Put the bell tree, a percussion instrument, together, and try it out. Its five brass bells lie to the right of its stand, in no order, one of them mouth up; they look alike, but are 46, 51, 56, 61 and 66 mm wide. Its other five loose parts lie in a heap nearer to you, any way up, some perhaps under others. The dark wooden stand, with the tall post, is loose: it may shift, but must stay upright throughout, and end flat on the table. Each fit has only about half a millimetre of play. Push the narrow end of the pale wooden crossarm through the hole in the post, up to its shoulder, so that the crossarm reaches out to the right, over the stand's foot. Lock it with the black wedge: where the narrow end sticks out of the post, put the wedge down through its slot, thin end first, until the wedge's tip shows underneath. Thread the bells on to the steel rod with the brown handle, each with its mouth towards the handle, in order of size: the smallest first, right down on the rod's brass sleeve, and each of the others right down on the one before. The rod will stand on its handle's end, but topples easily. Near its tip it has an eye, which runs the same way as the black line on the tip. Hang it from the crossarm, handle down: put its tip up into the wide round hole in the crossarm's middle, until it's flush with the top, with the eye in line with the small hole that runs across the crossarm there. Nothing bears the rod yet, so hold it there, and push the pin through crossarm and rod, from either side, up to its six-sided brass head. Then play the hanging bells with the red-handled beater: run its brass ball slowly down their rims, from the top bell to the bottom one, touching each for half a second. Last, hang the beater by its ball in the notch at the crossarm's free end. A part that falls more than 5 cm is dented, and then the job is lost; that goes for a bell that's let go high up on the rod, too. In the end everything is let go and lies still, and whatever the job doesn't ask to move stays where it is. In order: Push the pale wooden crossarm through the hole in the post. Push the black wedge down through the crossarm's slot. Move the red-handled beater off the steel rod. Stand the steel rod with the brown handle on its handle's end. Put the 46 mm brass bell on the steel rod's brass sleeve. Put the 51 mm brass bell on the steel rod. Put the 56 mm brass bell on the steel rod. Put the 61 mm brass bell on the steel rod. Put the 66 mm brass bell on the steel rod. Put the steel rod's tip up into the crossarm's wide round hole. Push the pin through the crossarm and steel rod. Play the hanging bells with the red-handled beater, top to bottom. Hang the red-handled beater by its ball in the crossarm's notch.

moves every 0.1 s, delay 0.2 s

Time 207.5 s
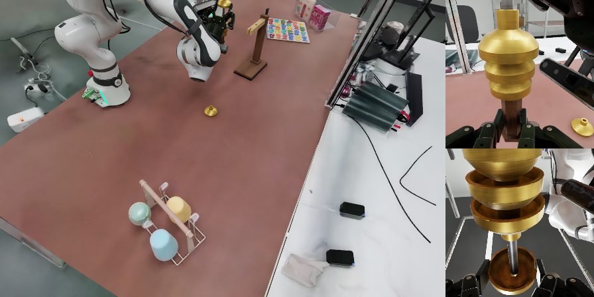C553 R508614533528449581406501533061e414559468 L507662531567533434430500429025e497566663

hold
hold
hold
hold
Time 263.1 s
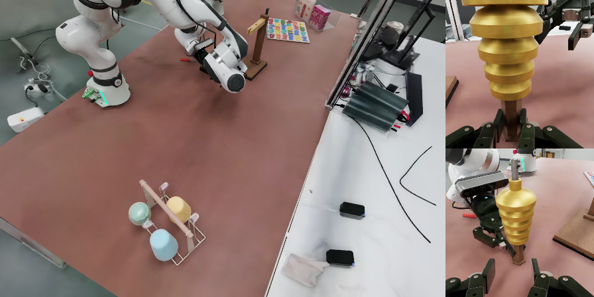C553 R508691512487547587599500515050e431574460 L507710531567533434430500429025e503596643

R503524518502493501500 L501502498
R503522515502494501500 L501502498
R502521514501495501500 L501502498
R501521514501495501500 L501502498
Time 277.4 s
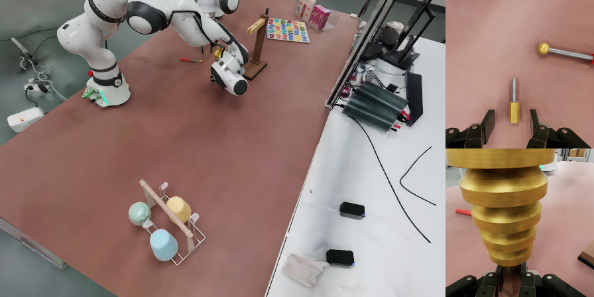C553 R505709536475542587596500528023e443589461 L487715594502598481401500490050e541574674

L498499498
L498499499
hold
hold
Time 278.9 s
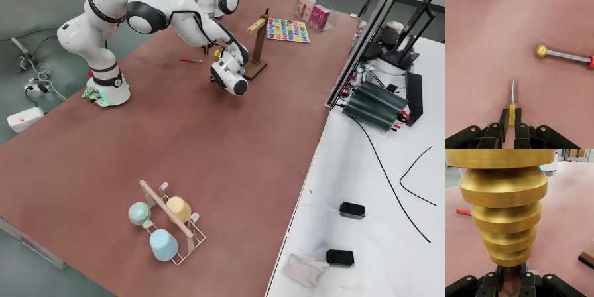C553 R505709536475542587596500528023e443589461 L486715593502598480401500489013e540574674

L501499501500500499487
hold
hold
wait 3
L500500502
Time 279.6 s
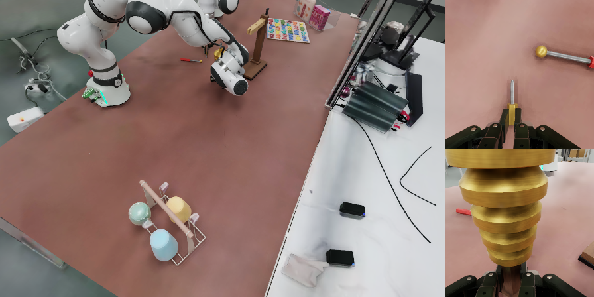C553 R505709536475542587596500528023e443589461 L486715593503598479401500489013e540574674

L500500502
L500501502
L500501502
L500501502
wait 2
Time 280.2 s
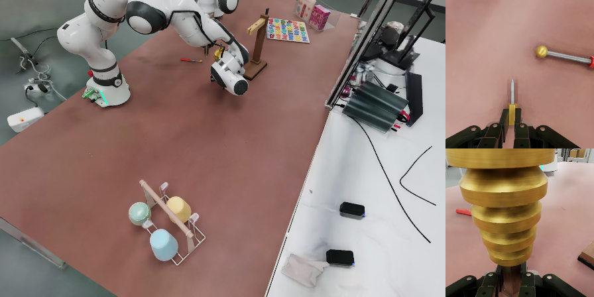C553 R505708536475542587596500528023e443589461 L486715593503598479401501489013e539573674

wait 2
R500499500 L500495500
R500497500 L500490500
R500493500 L500475500
R500489500 L499461501
R499488499 L500457502
R499485498 L507453503501500500490
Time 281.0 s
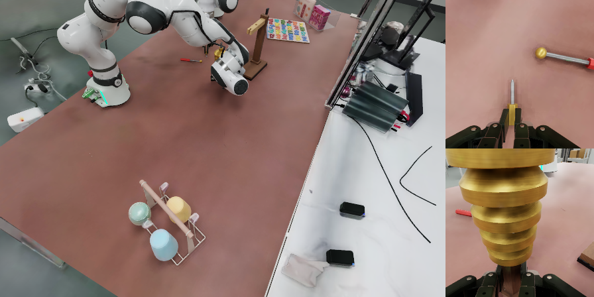C553 R505708536475542587596499528023e443589461 L485711592502598479401500488013e538571676

R498482497 L511452503501499500490
R497480496 L513451502501498500490
R497479497 L520454497500493501490
R496479497498502501490 L526457492500489502490
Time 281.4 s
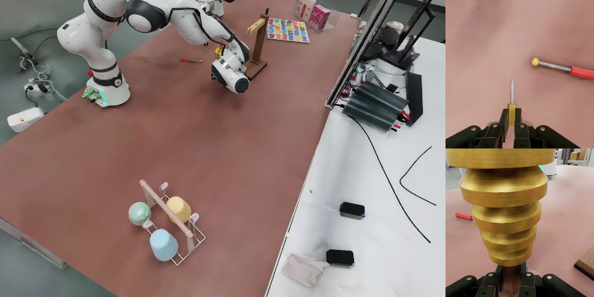C553 R506704537475541588596498529023e443587462 L486697592503598479401500486013e536563684

R496479498498502502490 L530460487500486503490
R498481501498504502490 L532460483499485504490e498489525
R500484503498505503490 L533459479498484504490e499491523
R502486505498506503490 L534457476498484504490
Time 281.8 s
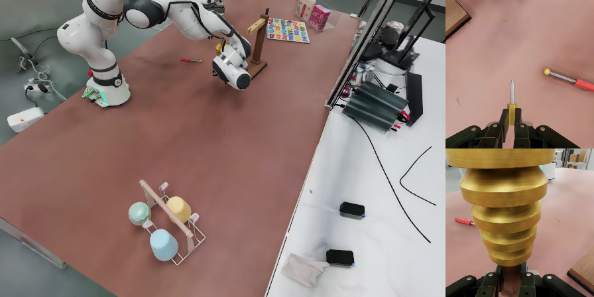C553 R508699538475541588596497528023e441585463 L494687590504598479404498472013e534559693

R507491509498509503490 L535455475498483504490
R512495514498511502490 L534453474497482504490
R516499516497512502490 L534452474497482504490
R518501519497512502490 L534452474497481504490
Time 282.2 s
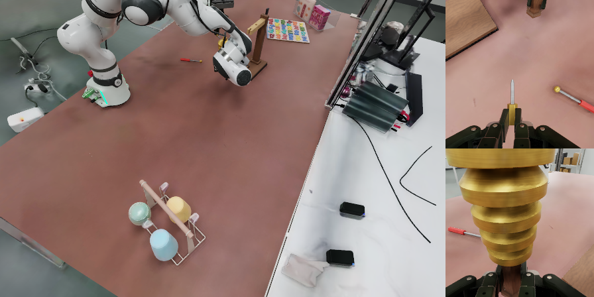C553 R511695541480539590597497522023e440583464 L503678586505598479410495456013e534557698

R521503520497513502490 L535452474497481504490
R523505522497513502490 L535452474497480504490
R523507521497512502490 L536451474497480504490
R523509519497511503490 L536450475497480505490
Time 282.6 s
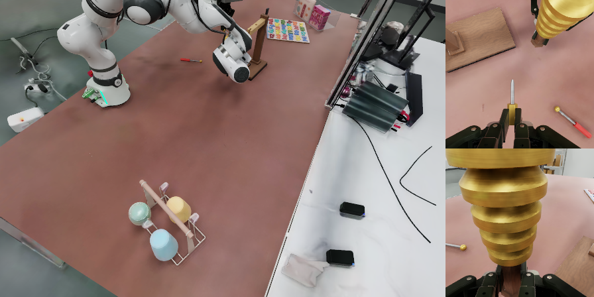C553 R518694548491539592599497511023e441583465 L512668580506597478420492440013e534556701

R524510518498510503490 L537450475497480505490
R527511517498510502490 L539451475497481504490e491495502
R531511516499510502490 L540454475497482504490e491496499
R529510512499508502490 L535462479498485503490
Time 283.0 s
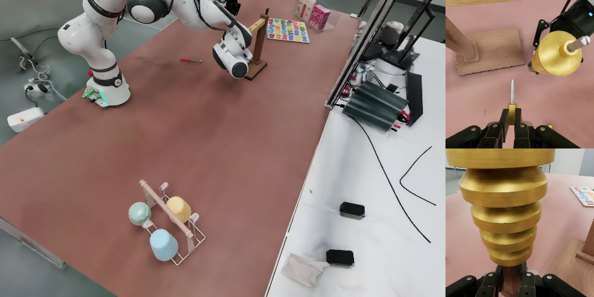C553 R523694554498540592600498503023e442584468 L520658574507597478434488426013e533555701

R530511510499507502490 L530474483498490502490
R531512509500506502490 L523485485499494502490
R533513507500505501490 L515490488499497503490
R532514506499505501490 L511491490499498503490
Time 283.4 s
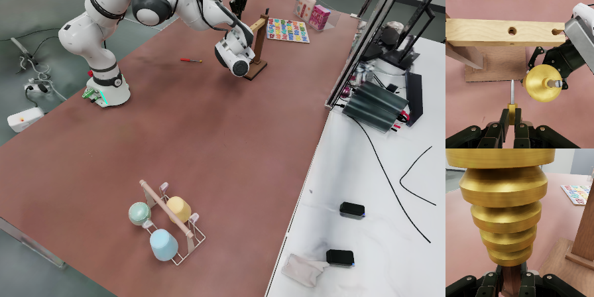C553 R529695558502540592600498498023e444587470 L528652570510597477442486420013e532554701

R526514503499504501490 L509489492499498503490
R523515501498503502490 L508488492499498503490
R520515500498502502490 L508488492499499503490
R519514499497502502490 L508488493499499503490
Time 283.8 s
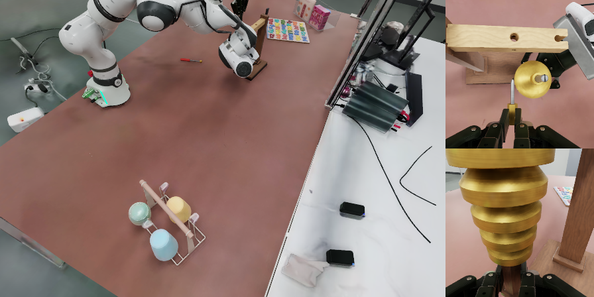C553 R535696560505538592600498496023e447591470 L529652569510597477443487419013e531555700

R517514499497501501490 L507490494
R513513499497501501490 L505493497
R512513498497500502490 L502497499
R513514498497500502490
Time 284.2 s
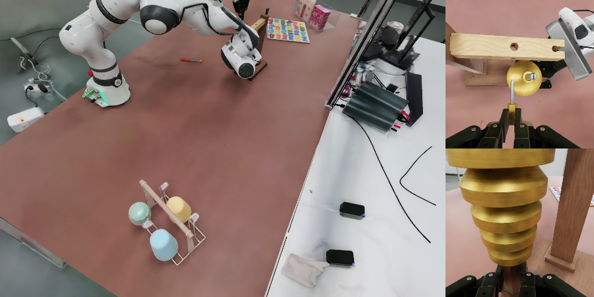C553 R539697560506538592600498494023e449593471 L531649567509597476445485418013e532555700

R512514497496500502490 L498502501
R509513497496499502490 L498502501
R506513497496499502490 L498502500
R504512497497499502490 L498502500
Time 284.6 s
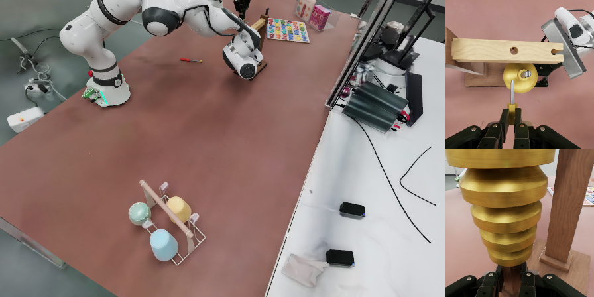C553 R541698561507538592600498494023e449595472 L531649567509597477444485418013e532555700

R503511496497499501490 L498502500
R503511496497499501490 L498502500
R503510496497499501490 L498502500
R503507498 L499502500
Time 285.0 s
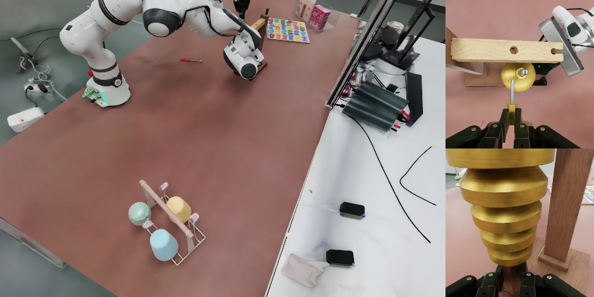C553 R541699560506539592600499494023e450596472 L531649567508597477444485419013e532555700

R502504500
hold
hold
hold
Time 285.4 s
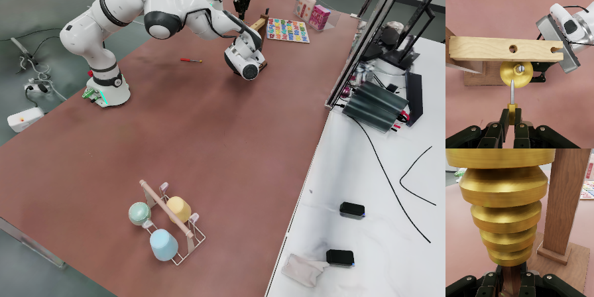C553 R542701560505540591600500495023e451597472 L531649567507597477444484419013e532555700

hold
hold
hold
hold
hold
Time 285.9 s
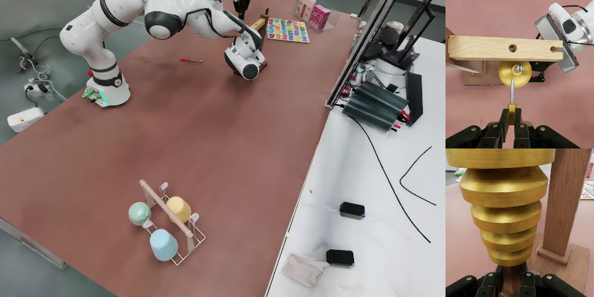C553 R542701560505541591600499495023e451598473 L531649567507597477444484419013e533555700

R498499499
R498499499
R501499499
R504499499
R507499499
R510500499500501500490
R512500500
R513502500
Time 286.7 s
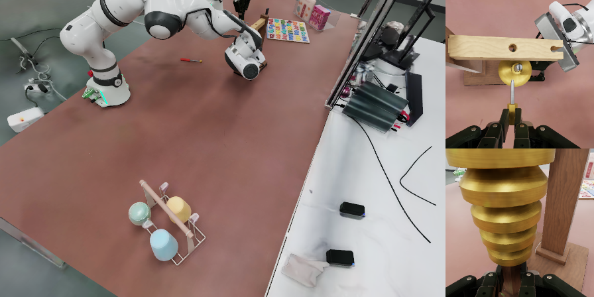C553 R543701560505541591600499495023e451598473 L531650567507597477444484419013e533555700

R511503501
R510504502
R510505502501500499490
R510505502
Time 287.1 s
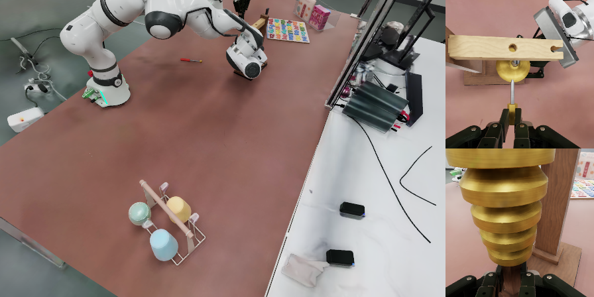C553 R546700559506542591600499494023e451598473 L531650567507597477444484419013e533555700

R510505501
R509504501
R507504502
R506503502
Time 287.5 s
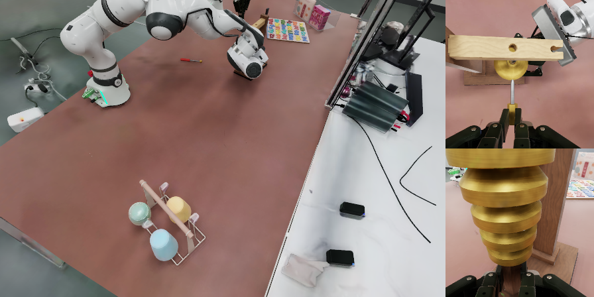C553 R547700559507542590600498494023e452599474 L531650567507597477444484419013e533555700

R504503502
R504502502
R503502501
R503502501
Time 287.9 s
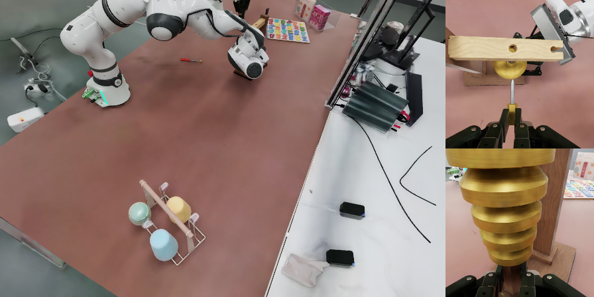C553 R548700559507542590600498493023e452600474 L531650567507597476444485419013e533555700

R503501501
R503501501
R502501501
R501501502
R500500501
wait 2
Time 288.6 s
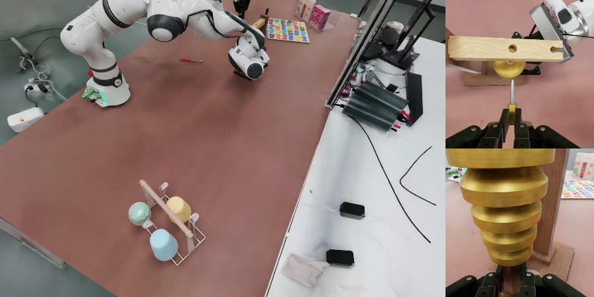C553 R549701560507541591600498493023e452601474 L531650567507597476444484419013e533555700

hold
hold
hold
hold
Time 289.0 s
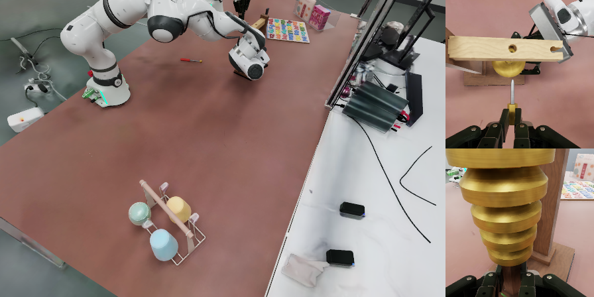C553 R549701560506541591600498494023e452601474 L531650567508597476444485419013e533555700

hold
R500500499
hold
hold
R500499500
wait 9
R500499500
R500498500
R500498500
R499497500
R499497500
R499497500
R499497499
R499497499
R499497499
R498497499
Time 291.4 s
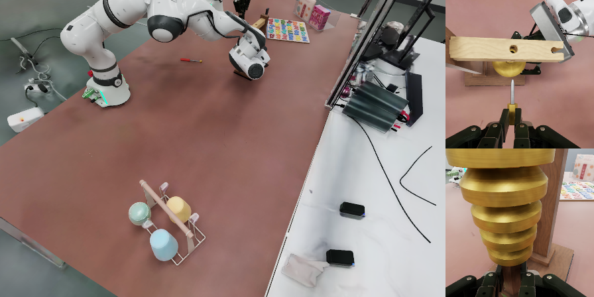C553 R549700560506541591600498494023e452601474 L531650567508597476444485419013e532555700

R498497499
R497498499
R497498500
R497497500
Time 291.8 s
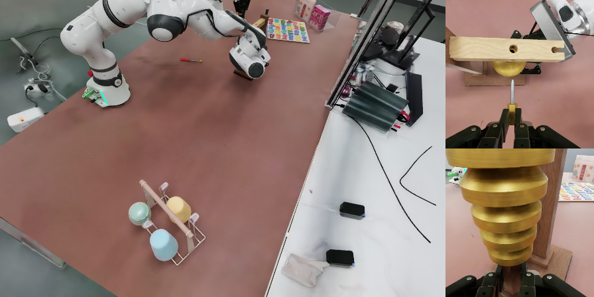C553 R550699560507541591600498494023e452600474 L531650567508597476444485419013e532555700

R497497500
R497496499
R497497499
R497497499
R497498500
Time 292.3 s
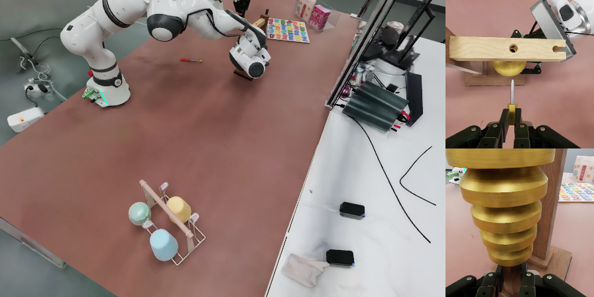C553 R550698560506541591600498494023e452600474 L531650567508597476444485419013e532555700

R497498500
R497498500
R497498499
R497498499
R498498500
hold
R499501500
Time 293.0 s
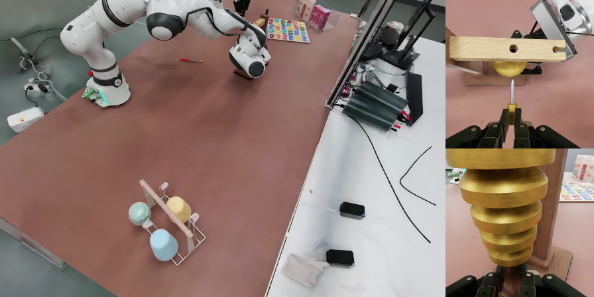C553 R549697560506541591600498494023e452599474 L531650567508597476444485419013e532555700

R499503499
R499503499
R499503499
R499503500
R500502500
hold
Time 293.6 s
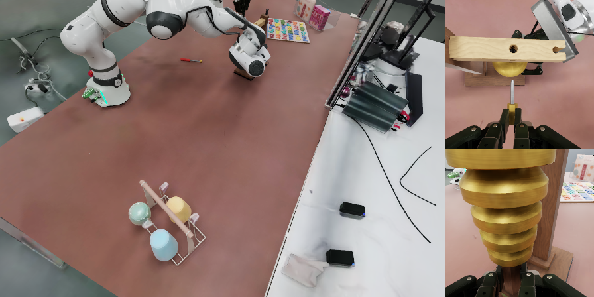C553 R549697559506542591600499494023e451599474 L531650567508597476444485419013e532555700

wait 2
R501500501
R501499501
R501497501
R501496501501501499490
R500495501
R500494501
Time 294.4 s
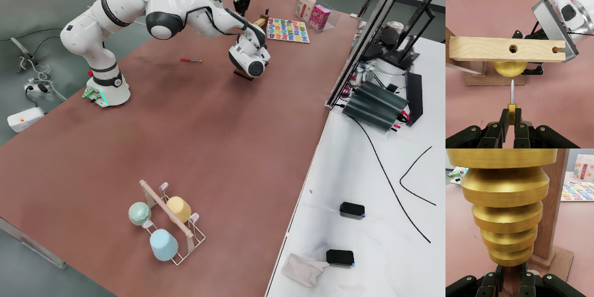C553 R549698559506542591600499494023e451599474 L531650567508597476444485419013e532555700

R501492501500501500490
R501491501
R501490501
R501489500
